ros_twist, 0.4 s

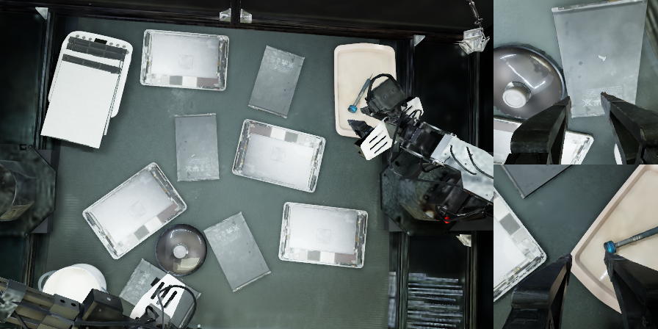R 163 -297 93, 44 37 -82, 64 -77 0, 31. L -216 131 61, 1 1 -100, -82 58 0, 29. Camera 6 -12 840, 7 -6 -100, 0 -100 6

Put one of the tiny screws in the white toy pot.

right_twist: {linear: {x: 0.000, y: 0.000, z: 0.000}, angular: {x: 0.00, y: 0.00, z: 0.00}}
right_gripper: {position: 0.030}
left_twist: {linear: {x: -0.032, y: -0.004, z: -0.017}, angular: {x: 0.01, y: -0.02, z: 0.00}}
left_gripper: {position: 0.024}
